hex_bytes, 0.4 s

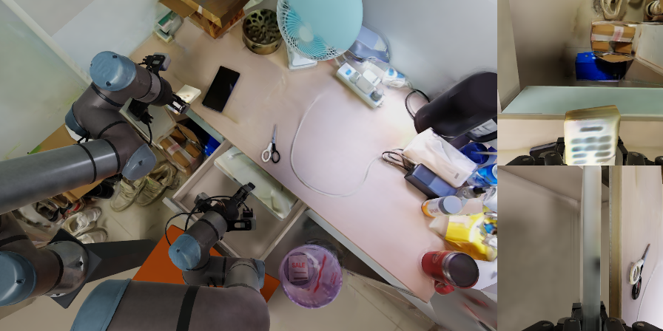R 3 875 130, 52 60 61, 39 -80 45, 17. L -211 784 389, 22 94 26, -76 0 65, 48. Camera 874, 0 97 23, 100 0 0

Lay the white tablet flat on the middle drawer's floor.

7FC6CF80B89F80C7F3FFD800800800800800800E92
